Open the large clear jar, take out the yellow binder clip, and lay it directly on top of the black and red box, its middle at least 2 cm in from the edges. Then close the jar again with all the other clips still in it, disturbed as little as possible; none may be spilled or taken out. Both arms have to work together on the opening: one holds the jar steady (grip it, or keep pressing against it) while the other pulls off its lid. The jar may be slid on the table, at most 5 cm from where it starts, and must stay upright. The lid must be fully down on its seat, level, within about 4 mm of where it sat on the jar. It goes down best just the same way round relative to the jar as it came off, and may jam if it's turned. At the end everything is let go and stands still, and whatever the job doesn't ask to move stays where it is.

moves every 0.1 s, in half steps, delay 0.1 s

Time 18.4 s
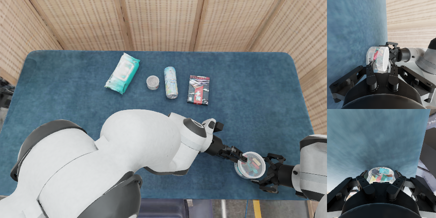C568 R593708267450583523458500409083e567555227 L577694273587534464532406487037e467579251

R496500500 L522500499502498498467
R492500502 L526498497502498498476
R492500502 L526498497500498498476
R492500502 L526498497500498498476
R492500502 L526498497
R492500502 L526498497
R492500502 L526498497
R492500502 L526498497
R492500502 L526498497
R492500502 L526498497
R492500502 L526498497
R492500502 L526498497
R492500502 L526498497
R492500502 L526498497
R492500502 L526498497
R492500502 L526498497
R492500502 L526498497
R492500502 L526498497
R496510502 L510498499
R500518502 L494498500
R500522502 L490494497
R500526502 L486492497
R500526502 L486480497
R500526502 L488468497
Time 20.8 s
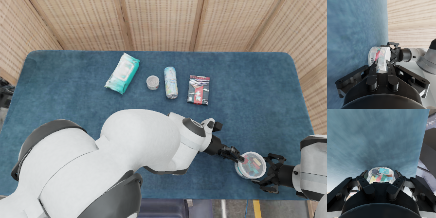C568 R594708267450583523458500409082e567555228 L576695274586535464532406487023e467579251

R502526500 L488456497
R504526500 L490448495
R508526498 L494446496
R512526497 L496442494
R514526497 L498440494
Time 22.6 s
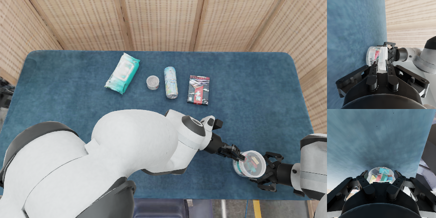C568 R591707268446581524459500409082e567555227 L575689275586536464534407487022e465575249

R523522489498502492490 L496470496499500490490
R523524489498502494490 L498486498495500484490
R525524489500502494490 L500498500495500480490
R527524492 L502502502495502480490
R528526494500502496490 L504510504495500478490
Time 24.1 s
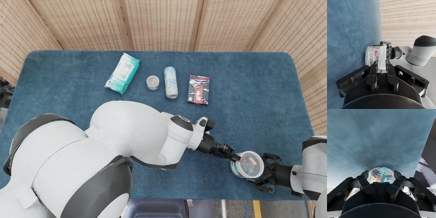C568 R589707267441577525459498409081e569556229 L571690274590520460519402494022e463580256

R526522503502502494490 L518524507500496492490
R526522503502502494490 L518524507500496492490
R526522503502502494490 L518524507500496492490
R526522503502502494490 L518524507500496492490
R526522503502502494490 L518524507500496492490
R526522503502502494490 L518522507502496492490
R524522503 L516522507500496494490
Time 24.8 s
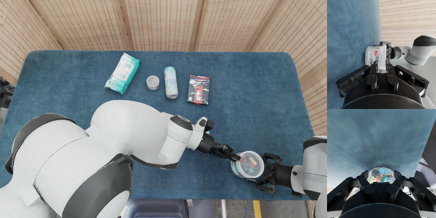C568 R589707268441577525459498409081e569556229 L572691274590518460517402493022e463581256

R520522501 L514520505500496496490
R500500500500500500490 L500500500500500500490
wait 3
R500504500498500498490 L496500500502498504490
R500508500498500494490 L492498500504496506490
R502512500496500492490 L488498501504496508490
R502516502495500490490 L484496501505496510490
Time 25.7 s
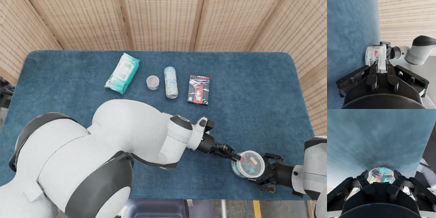C568 R590707268442577526458499409081e569557229 L572691275590517460515401493022e463582257

R502518502495500488490 L482494503505496512490
R502522500495500486490 L480492503505496512490
R502522498493500486490 L480490501505498512490
R502522496493502486490 L480490501503498512490
R504522496495502488490 L482498499501498512490
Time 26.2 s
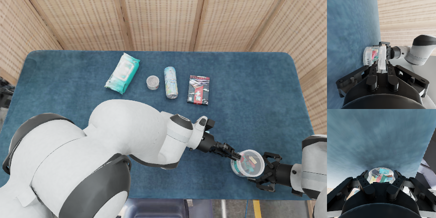C568 R589707268443578525459499409080e569556229 L572689275590519461517402491021e462580256

R504520496495502488490 L484506497501498512490
R504520494495502490490 L484512497501498512490
R504518494495502490490 L484516495499498510490
R504518494495502490490 L484516493499498510490
R504518494495502490490 L484516493499498510490
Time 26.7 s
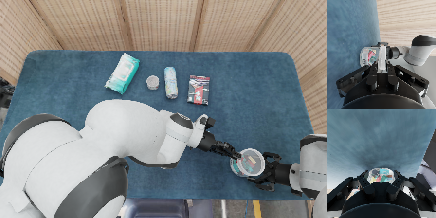C568 R589708269444579524459499409080e568556229 L571687276590520461518402490021e461578255

R504518494495502490490 L484516493499498510490
R504518494495502490490 L486516493499498510490
R504518494494502492490 L486516493499498510490
R504518494496504492490 L486514493499498510490
R504518494496504492490 L488512493500500508490
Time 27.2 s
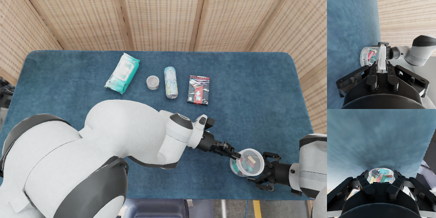C568 R589708269444579524460499408080e568556229 L571688276590521462519402491021e461578255

R504516494496504492490 L488512493502500508490
R506516494496502492490 L488512493502500508490
R506516494496502492490 L488512493502500508490
R506516494496502492490 L488512493502500508490
R506516494496502492490 L488512493502500508490
R506516494496502492490 L488514493502500508490
R506516494496502492490 L490512493500500506490
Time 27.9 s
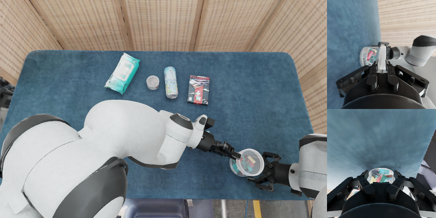C568 R589708269444579524459499409080e568556229 L571688276590522462520402491021e461578255

R506516494496502492490 L492510496
R506516494496502492490 L494510498
R506516494496502492490 L494510498
R506516494496502492490 L494510498
R506516494496502492490 L494510498
R506516494496502492490 L494510498
R506516494496502492490 L494510498
R504512496496502492490 L496494500
R500506500496502492490 L498480500
R502502498498502496514 L496466502
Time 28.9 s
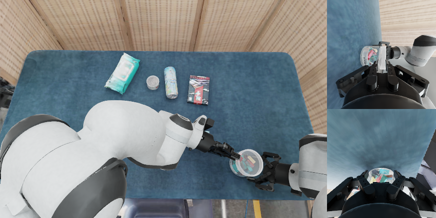C568 R589708269444579524459499409080e568556229 L570688275590523462521403491021e461577254

R504496498500500500505 L494454502
R508492496500500500505 L488458507504502504490
R514488493 L479468511504502506490
R527476490 L461472520505504512490
R537464484498500496500 L444474531507504516490
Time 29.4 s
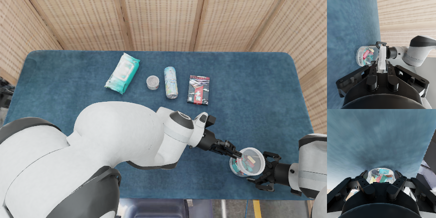C568 R589708268444579524460499408085e568556229 L569682276589525462524403490021e459572251

R543444484496502492500 L426472540511502521490
R545424489495504486500 L415468545513502523490
R536424494497504484500 L424470536511502521490
R524420497495506476500 L422472532511502521490
R512418497494506472500 L418474531511502525490
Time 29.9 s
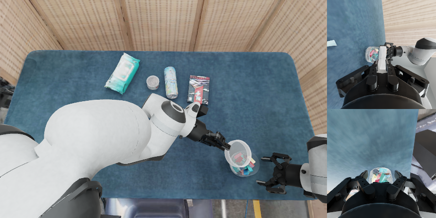C568 R596701266448583519461497408085e568552220 L557678284584539463536408484021e454565245

R504426496494506472500 L426480526509500523490
R496432500498512470460 L422478530511500523490
R492440502498518468460 L416478531511500525490
R490452501500518470460 L426480526509502523490
R484462507500522468460 L426480526509500521490
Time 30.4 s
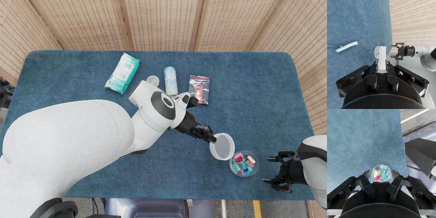C568 R598692265464592513457497410067e564546202 L543675290577554466549416478021e449559239

R481472509500528464460 L428480526509500521490
R484480507500534460466 L439484521509500519490
R482484507500536460475 L449486517507500514490
R481486509500538458485 L469492508504502508490
R485486509500538458495 L482496503
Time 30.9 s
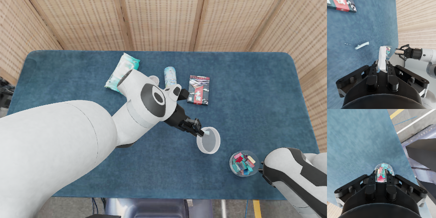C568 R594689267488599512444503417020e559545192 L533671294571564469558423474021e446555234

R487486509502540458500 L490502501
R489486509502540458500 L494502500
R489486509502540458500 L494502502
R491484512502538458500 L496502502
R493484514502538458500 L496500502
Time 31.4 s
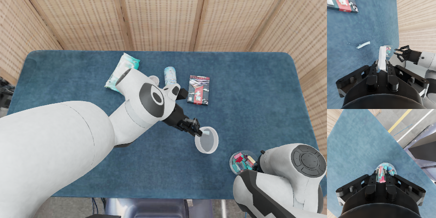C568 R589690269516599507429516431018e550544194 L531671294570565469559424474021e445554233

R495484514501538456500 L496500502
R507482510500528468500 L496500502
R511480513500526468500 L496500502
R513480513500526470500 L496500502
R513482513500526470500 L496500502
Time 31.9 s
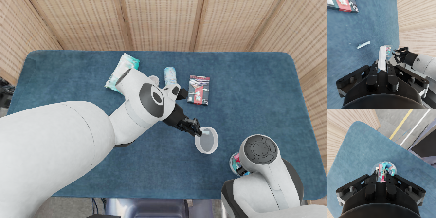C568 R584690270536593500423529444018e541545198 L531671294569565469559424473021e445554233

R509482515500524470500 L496500502
R505486514500524470500 L498498502
R505488514499522474500
R505492514499518480500
R509496513501512488500
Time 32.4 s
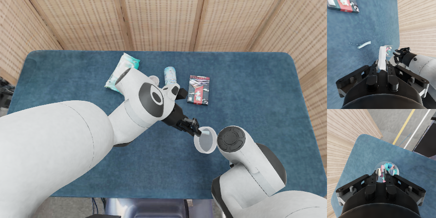C568 R583688270551586492422542453018e538546200 L531672294569565469560424473021e445554233

R511498511502508494500
R514498509502506496500
R516498507502504496500
R514496507
R514496507
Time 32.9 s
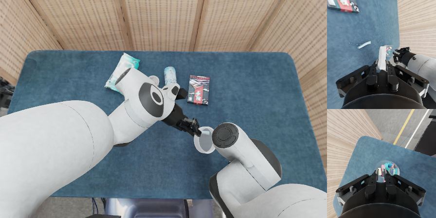C568 R583688271553584491422544456018e540546202 L531672294569565469560424473021e445554233

R512496507
R514496507
R514496505
R514496505
R514496505
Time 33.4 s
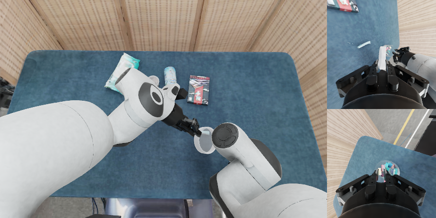C568 R583688271553584491422544456018e540546202 L531671294569565468559424473021e445554233

R514496505
R514496505
R510496505
R506498504
Re514498505
hold
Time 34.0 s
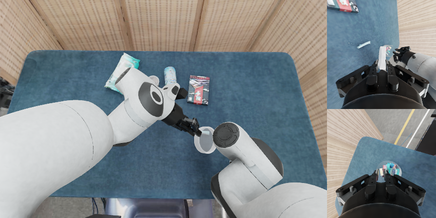C568 R585687272554584491422546457018e540546202 L531671294569565469559424473021e445554233

hold
hold
hold
hold
hold
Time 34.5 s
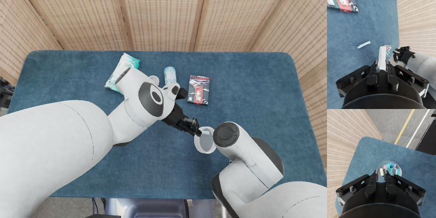C568 R585687272554584491422546457018e542546202 L531671294569565469559424473021e445554233

hold
hold
hold
R502504500500500500482
R504510502500500500482
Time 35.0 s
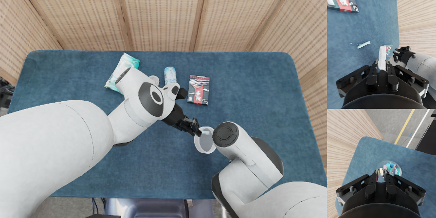C568 R584687272554584491422546457016e542546203 L531671294569565469559424473021e445554233

R506520504500500500485
R508528504498498502495
R506526504
R506528504
R506524506
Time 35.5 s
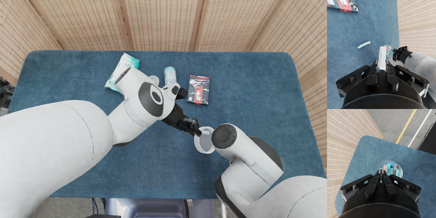C568 R586690272555583492423546455001e546546206 L531671294569565469559424473021e445554233

R506524508
R504520506
R504520508
R506520508
R506518506
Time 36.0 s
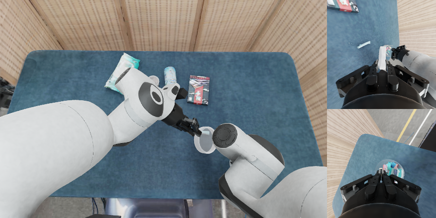C568 R587693273555583491423546455001e553547210 L531671294569565468559424473021e445554233

R504516506
R502512504
R502508502
R502504500
hold
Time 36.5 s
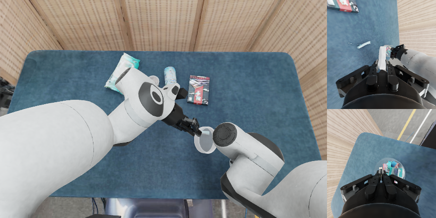C568 R587695274555583491423546455001e557547212 L531671294569565468559424473021e445554233

hold
hold
R502502500500500502518
R500502500500500502518
R498502500500498502516
R498502502500498502506
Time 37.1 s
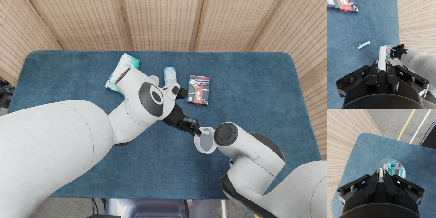C568 R588695274554583491423546456016e557547212 L531671294569565468559424473021e445554233

hold
R496502502
R496502502
R496500502
R496500502
R496500502
R496500502
R498502504
R500504506
R502508508
R502510508
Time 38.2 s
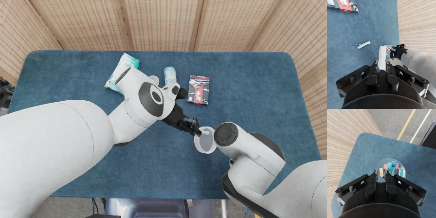C568 R588695274554583491423546456019e558548212 L531671294569565468559424473021e445554233

R502512506
R502512506
R502512504
R504512504
R504510502
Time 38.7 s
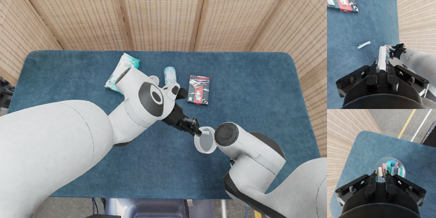C568 R588697275554584492423545455019e560548214 L531671294569565468559424473021e445554233

R504506500
R504504498
R504502498
R504502498
R504502498
R504502498
hold
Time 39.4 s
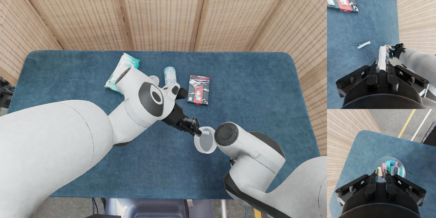C568 R588698275554584491423545455019e562549214 L531671294569565468559424473021e445554233

hold
hold
hold
hold
hold
R498500502500500500481
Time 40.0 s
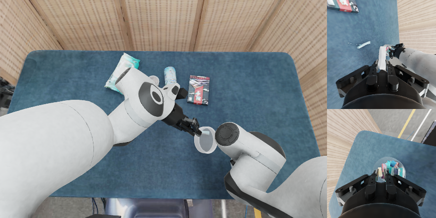C568 R589698275554584491423545455019e562549215 L531671294569565468559424473021e445554233

R498500502500500500481
R498500500500500500484
R496502500500500500488
R496502500500500500488
R496502500500500500488
R496502500
R496502500
R496502500
R496502500
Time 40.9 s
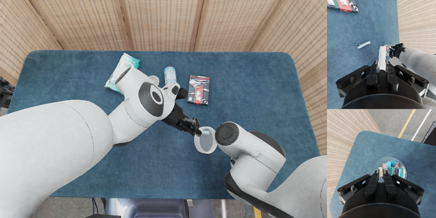C568 R589698275554584491423545456012e563549215 L531671294569565468559424473021e445554233

R496502500
R496502500
R496500500
R496500500
R496500498
R496500498
R496500498
R496500498
R496500498
R496500498
R496500498
R496500498
R496500498
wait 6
R498496498
R498494498
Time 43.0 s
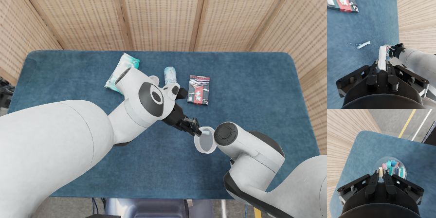C568 R588698275554583491423545455012e563549215 L531671294569565468559424473021e445554233

R498492498502500500490
R500490498
R500488498
R502488498
R504488500
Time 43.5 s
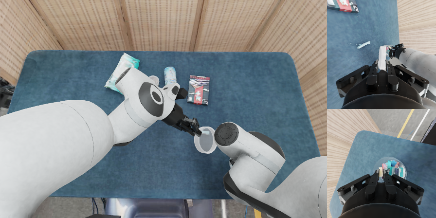C568 R588698275553584491422545457012e562549214 L531671294569565468559424473021e445554233

R506488500
R506488500
R506488500
R506488500
R508488500
R508488500
R508490502
R508490502
R508490502
R508490502
R508490502
R508490502
R508490502
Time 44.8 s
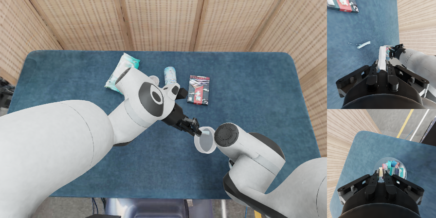C568 R587697275553584491422545457012e561548214 L531671294569565468559424473021e445554233

R508490502
R508492502
R506496500
R504498500
R504500500
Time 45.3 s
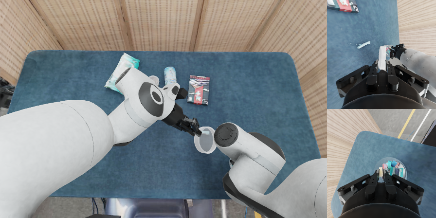C568 R588696275554584492423546456012e560548213 L531671294569565468559424473021e445554233

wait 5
R504498500
R502496500
R502494500500500498490
R502494498
R502492498
R502492498
R502494498
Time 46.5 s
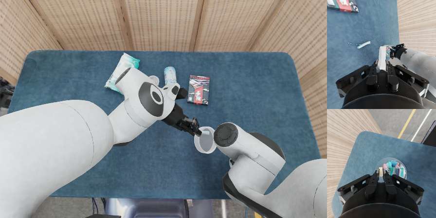C568 R588696275554583492423546456012e559548213 L531671294569565468559424473021e445554233

R502496498
R500498498
R500498498
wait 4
R500498498502500498490
R500496498
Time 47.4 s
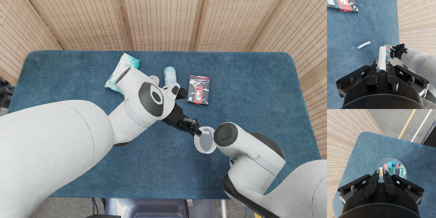C568 R588695275555583492423547456012e558548212 L531671294569565468559424473021e445554233

R500496498
R498494498
R498494498
R498494500
R498496500
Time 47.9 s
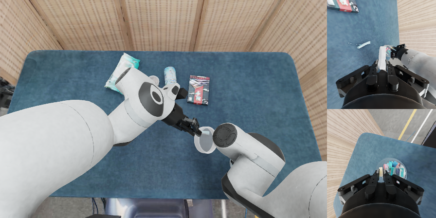C568 R588694275556583492424547456012e556547211 L531671294569565468559424473021e445554233

hold
hold
hold
hold
hold
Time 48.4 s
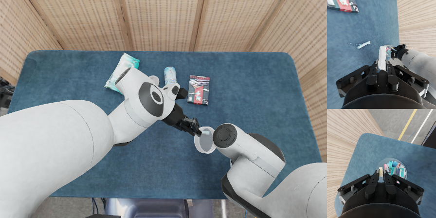C568 R588694274556582493424548456012e555547211 L531671294569565468559424473021e445554233

hold
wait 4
R500498500502500498490
R500496498
R498492498504500496490
R498490498504500494490
